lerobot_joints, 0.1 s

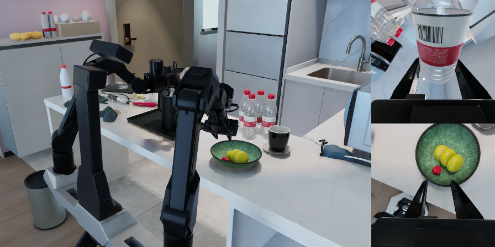R joints 21 101 -67 15 -1 -1, 378 -178 144, 57 24 -79, 38 -92 0, 43. L joints -24 116 -73 -46 21 -138, 533 153 288, 100 -6 1, 4 74 67, 62. Camera -481 -826 644, 66 65 -38, 70 -72 0
{"right_j1.pos": 21.5, "right_j2.pos": 101.1, "right_j3.pos": -66.6, "right_j4.pos": 14.7, "right_j5.pos": -1.2, "right_j6.pos": -0.6, "right_grip.pos": 43, "left_j1.pos": -24.3, "left_j2.pos": 116.0, "left_j3.pos": -73.0, "left_j4.pos": -45.9, "left_j5.pos": 20.8, "left_j6.pos": -137.5, "left_grip.pos": 61}

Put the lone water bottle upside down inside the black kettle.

{"right_j1.pos": 21.7, "right_j2.pos": 101.4, "right_j3.pos": -67.4, "right_j4.pos": 15.6, "right_j5.pos": -1.1, "right_j6.pos": -0.7, "right_grip.pos": 43, "left_j1.pos": -20.5, "left_j2.pos": 115.1, "left_j3.pos": -68.7, "left_j4.pos": -48.4, "left_j5.pos": 17.4, "left_j6.pos": -147.1, "left_grip.pos": 22}
